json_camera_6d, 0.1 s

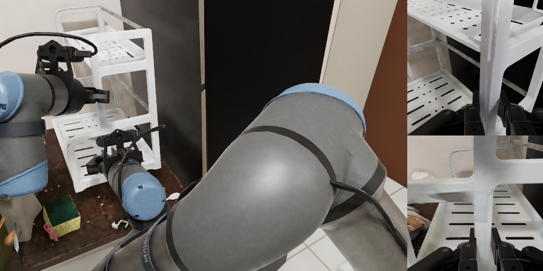R -242 47 877, -45 -22 87, 89 -22 41, 18. L -242 -95 801, 22 -13 97, 97 8 -21, 22. Camera 698, 0 -81 -58
{"right": {"position": [-0.242, 0.047, 0.877], "rotation": [-0.098, -0.952, -0.289, 0.888, -0.215, 0.407], "gripper": 0.018}, "left": {"position": [-0.242, -0.095, 0.801], "rotation": [0.051, -0.988, -0.144, 0.974, 0.081, -0.211], "gripper": 0.022}}

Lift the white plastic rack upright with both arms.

{"right": {"position": [-0.247, 0.060, 0.909], "rotation": [-0.096, -0.944, -0.316, 0.888, -0.225, 0.401], "gripper": 0.000}, "left": {"position": [-0.243, -0.077, 0.820], "rotation": [0.083, -0.983, -0.163, 0.975, 0.114, -0.189], "gripper": 0.000}}
